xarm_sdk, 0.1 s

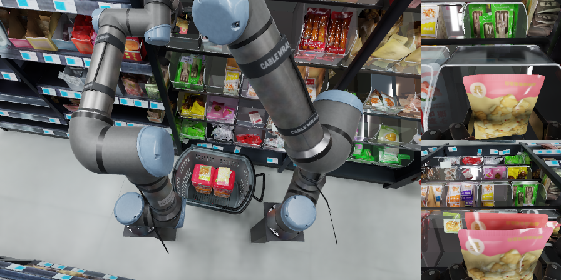R 451 -13 1372, 52 -7 -85, 14 99 0, 73. L 685 148 1177, 59 -8 -80, 14 99 0, 71. Camera -171 -4 1775, 47 2 -88, 3 -100 -1
right.set_servo_cartesian([451.1, -12.8, 1372.2, -180.0, 31.9, 172.1])
right.set_gripper_position(705)
left.set_servo_cartesian([685.5, 148.3, 1176.7, -179.8, 36.5, 172.1])
left.set_gripper_position(694)

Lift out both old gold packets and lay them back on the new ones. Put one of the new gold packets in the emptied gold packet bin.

right.set_servo_cartesian([451.1, -12.9, 1372.2, -179.9, 31.8, 172.2])
right.set_gripper_position(697)
left.set_servo_cartesian([707.7, 145.5, 1164.5, -179.5, 39.1, 172.4])
left.set_gripper_position(691)
